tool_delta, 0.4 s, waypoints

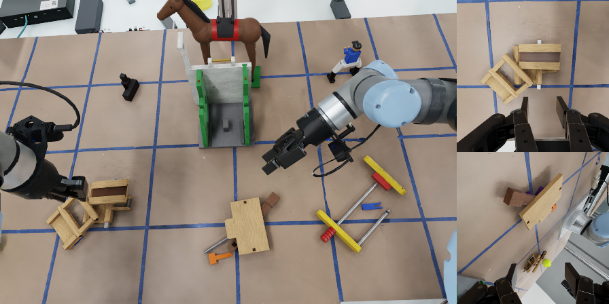R 56 657 257, -76 49 -42, -7 -71 -70, 65. L -367 597 167, 0 100 0, 100 0 3, 39. Camera 791, -5 91 40, 100 5 0

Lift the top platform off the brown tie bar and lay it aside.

R540516561525539539501 L500500500500500500501
